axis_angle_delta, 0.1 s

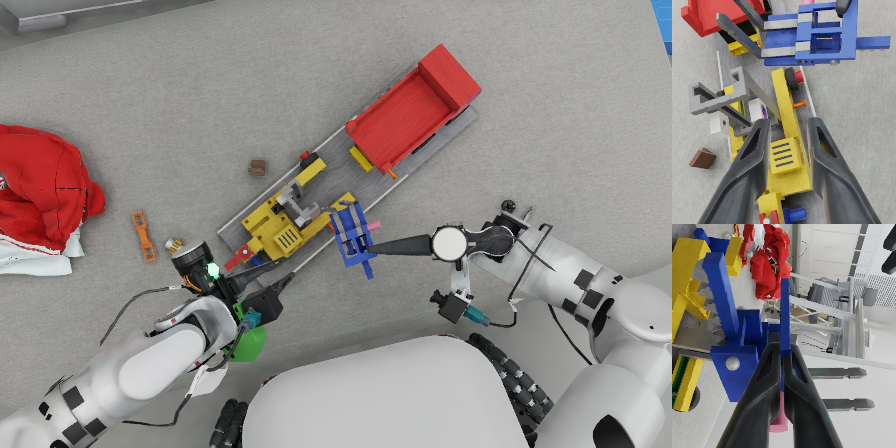R 234 -61 136, 15 97 -20, -4 21 98, 4. L 235 59 195, 34 -77 -54, -94 -24 -25, 18. Camera 204 9 1023, 9 -3 -100, -22 -97 1

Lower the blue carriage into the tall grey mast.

right position: 0.0 0.0 0.0; gripper: 0.0
left position: 1.8 -0.2 -0.7; rotation: -0.73 -0.67 -0.14 3.6; gripper: 1.7
